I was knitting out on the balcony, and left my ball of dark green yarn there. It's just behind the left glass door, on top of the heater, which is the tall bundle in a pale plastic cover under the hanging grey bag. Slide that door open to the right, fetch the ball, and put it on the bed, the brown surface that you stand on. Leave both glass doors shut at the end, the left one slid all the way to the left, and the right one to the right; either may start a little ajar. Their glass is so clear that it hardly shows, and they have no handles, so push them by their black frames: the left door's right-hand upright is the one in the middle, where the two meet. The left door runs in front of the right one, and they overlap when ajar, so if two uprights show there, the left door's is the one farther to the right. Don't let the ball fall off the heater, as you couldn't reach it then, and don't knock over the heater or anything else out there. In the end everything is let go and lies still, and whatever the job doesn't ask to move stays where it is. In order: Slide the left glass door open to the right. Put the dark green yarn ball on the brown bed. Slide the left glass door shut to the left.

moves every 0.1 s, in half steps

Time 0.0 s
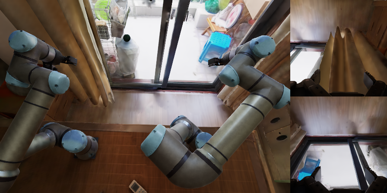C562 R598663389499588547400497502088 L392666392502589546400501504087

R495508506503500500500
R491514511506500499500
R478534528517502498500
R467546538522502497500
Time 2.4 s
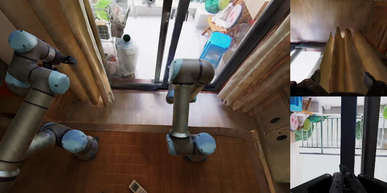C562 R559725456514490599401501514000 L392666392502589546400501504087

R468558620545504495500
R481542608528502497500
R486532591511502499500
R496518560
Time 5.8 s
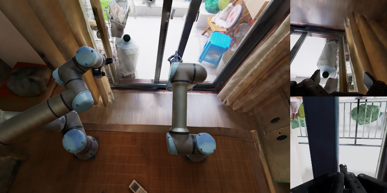C562 R567734487514475596401500515000 L440673402493579562400498492087

R600496500 L606530559513490503500
R611496499 L601532570513492503500
R616496498 L594536575514492501500
R624496499 L585538586514492501500
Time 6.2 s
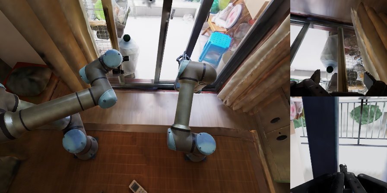C562 R583734487514475596401500514000 L456678412489574567401497487087

R626496498 L577540589514490501500
R628496499 L567544596513490503500
R629496498 L559546600513490503500
R628496499 L546550606515492504500
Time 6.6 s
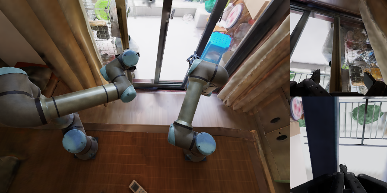C562 R605734487514475596401500515000 L469686429484568572402498480087

R626496498 L540550608516492502500
R626498498 L530554610513492503500
R628500497 L521554611513490503500
R626502498 L510556613513490503500
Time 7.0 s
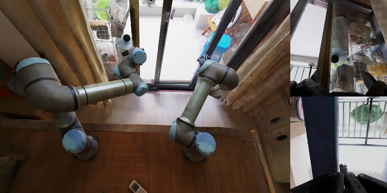C562 R630733486514475596401500515000 L475697452478560577403498474087

R626502498 L503556612514492501500
R611502499 L494554605513492503500
R597500497 L487552597512492502500
R572500499 L485544577510494503500
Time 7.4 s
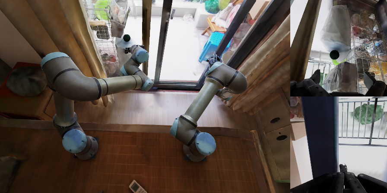C562 R648733486515475596401500515000 L474706470473553581405499469087

R560502499 L485536564507496501500
R542502498 L488524541506496502500
R531502499 L490516528
R517502498 L496508512
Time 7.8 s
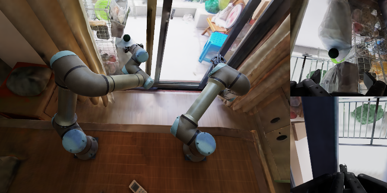C562 R655733486515474596401500515000 L472711478471550582406500467087

R507502501 L498504506
R506502499
R506502499
R506502499
R506502499
R506502499
R506502499
R501502496 L499502504
R499502492 L498506512
R497502475 L496514528501498498500
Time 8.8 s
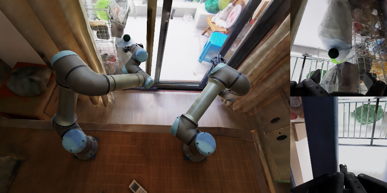C562 R655734485515475596401500515000 L472712479471550582406500467087

R499496463 L493522538
R519496459 L491532557501498496500
R542496467 L488540567502498494500
R573496479 L484550587502496491500
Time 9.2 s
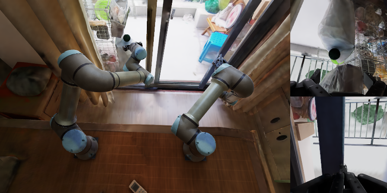C562 R659734479515475596401500515000 L470717490472550582406503466087

R590496487 L481556598503494492500
R597500500 L480562612503494492500
R592502506 L479566613503494492500
R564502523 L476566614502494491500
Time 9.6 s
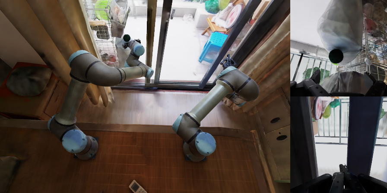C562 R676733479515475596401500515000 L466729510471550582408509462087

R544502532 L477564609502494491500
R515502542 L478556595502494494500
R505502545 L481550582502494494500
R493502538 L484540562
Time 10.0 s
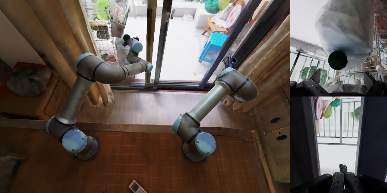C562 R679733486515475596401500515000 L463738527470550581410513459087

R492502529 L486532553
R493502515 L490522533500498497500
R497502508 L493514522
L497508508
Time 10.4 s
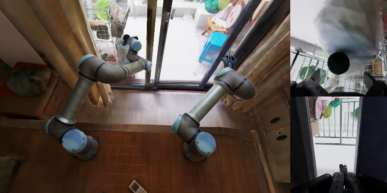C562 R678733489515475596401500515000 L461742533470550581411515458087

L499504504
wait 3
L503504502
L505506507
L504512518
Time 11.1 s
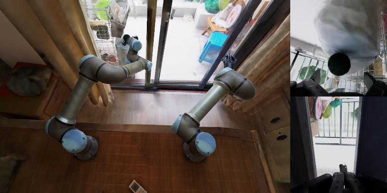C562 R678734489515475596401500515000 L461743534470550581411515458087

L498518529
L489526543
L484530549
L482534552
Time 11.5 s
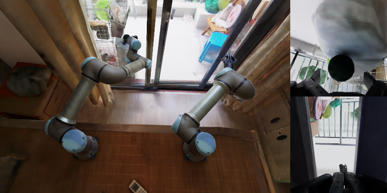C562 R678734489515475596401500515000 L459747542470550581411515458087

L482534552
L482530545
L485524539
L490518525
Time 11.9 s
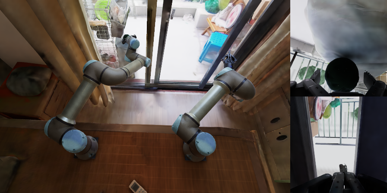C562 R678734489515475596401500515000 L456752549470550581411515458087

L494512518
L498506506500500500487
L499502504500500500487
L500500500500500500460
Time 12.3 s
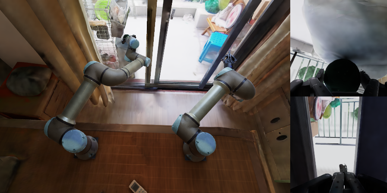C562 R678734489515475596401500515000 L456753551470550581411515458073

L500500500500500500460
L500502500500500500460
L500500500500500500460
L500500500500500500460
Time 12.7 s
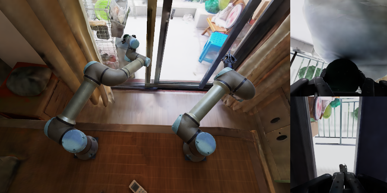C562 R678734489515475596401500515000 L456753551470550581411515458062

L500502500500500500460
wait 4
L502496491
L505490484
L513476462
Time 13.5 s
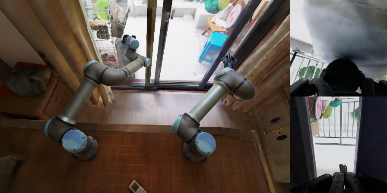C562 R678734489515475596401500515000 L456753549470550581411515458062

L519464447
L525448417
L527440399
R496500499 L528434374
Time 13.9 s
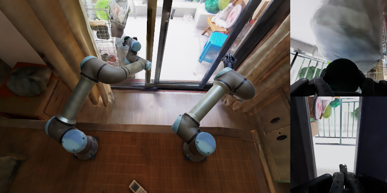C562 R678734489515475596401500515000 L460747537470551581411514458062

R493500499 L528434364
R490500500 L527438356
R490496500 L527442356
R487496500 L526446352
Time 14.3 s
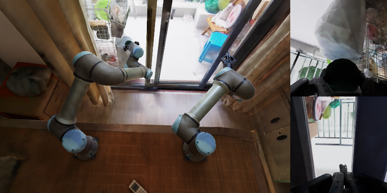C562 R676734489515475596401499515000 L465736508470550581411514458062

R486494499 L524448353
R477494500 L523452352
R467494500 L521454351
R452494503 L521458348496508502490
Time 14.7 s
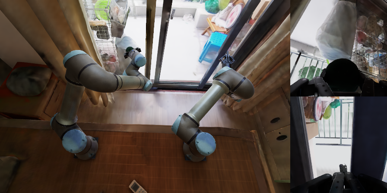C562 R675734488516475596401499516000 L468729484470550581411514458062

R442494502 L521460348493514505490
R435494502 L521464348484526510490
R428494501 L522468347480534512490
R416494503 L522470347476540514490
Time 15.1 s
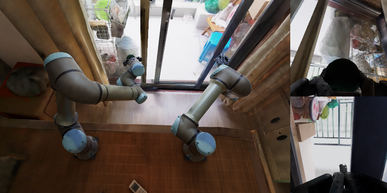C562 R663734488516475596401499516000 L472723453480557580404504473062

R408494504 L522474347477540513490
R398494503 L521476345476540514490
R389494504 L519478344474540513490
R379494504 L519480344474540513490
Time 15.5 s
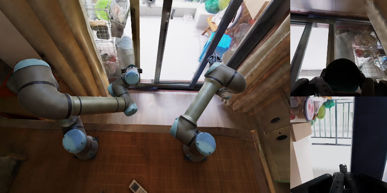C562 R646734489516475596401499516000 L476719425494568573400493498062

R375494503 L519482344477540513490
R371494502 L517486343476540514490
R371494502 L517488343476540514490
R374494502 L517492343476540514490
